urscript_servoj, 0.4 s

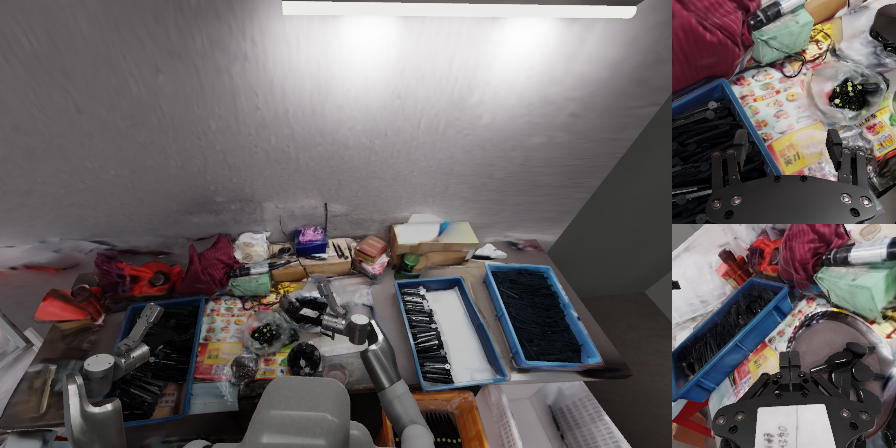R joints 27 11 -32 -86 46 38 27, 484 122 191, 32 94 -15, 79 -35 -50, 1. L joints 24 43 -56 -119 -17 58 -68, 360 436 258, 78 -30 -56, -35 -93 0, 70. Camera -89 -31 1218, 70 1 -71, 5 -100 4
servoj([0.4744, 0.1933, -0.5639, -1.4999, 0.8073, 0.6598, 0.4697]) # right
rq_move(250) # right
servoj([0.4109, 0.7473, -0.9766, -2.0730, -0.3004, 1.0051, -1.1801]) # left
rq_move(0) # left

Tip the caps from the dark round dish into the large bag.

servoj([0.4561, 0.1757, -0.4869, -1.3934, 0.9140, 0.6369, 0.5666]) # right
rq_move(255) # right
